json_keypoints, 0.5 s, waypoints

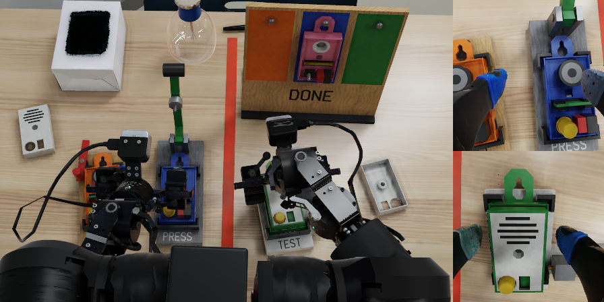R 286 -93 54, 28 4 -96, 17 -98 1, 71. L 293 124 81, 68 -11 -73, -6 -99 9, 72. Camera -99 -8 1012, 42 1 -91, 2 -100 0
{"right": {"points": [253.2, -97.2, 169.7, 278.5, -48.2, 53.9, 294.1, -137.5, 55.0]}, "left": {"points": [211.2, 137.0, 167.8, 289.6, 77.9, 85.0, 295.6, 169.2, 76.4]}}

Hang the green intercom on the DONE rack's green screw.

{"right": {"points": [253.6, -97.6, 153.8, 277.8, -49.6, 38.0, 292.7, -135.5, 38.4]}, "left": {"points": [211.2, 137.0, 167.8, 289.6, 77.7, 85.0, 295.6, 169.4, 76.4]}}
